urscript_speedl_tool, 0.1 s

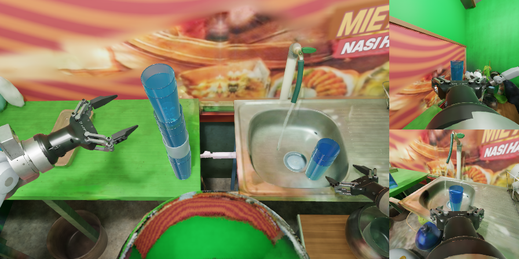R 415 895 450, -31 56 77, 93 1 37, 102. L -179 508 419, 84 3 55, 55 2 -84, 102. Camera 936, -5 82 58, 100 6 0

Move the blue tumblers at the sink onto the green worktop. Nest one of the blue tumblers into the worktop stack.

speedl(in_tool([0.003, -0.002, 0.042, 0.07, 0.01, -0.04]), a=5) # right
rq_move(15) # right
speedl(in_tool([0.002, 0.008, 0.047, -0.06, 0.00, 0.00]), a=5) # left
rq_move(14) # left
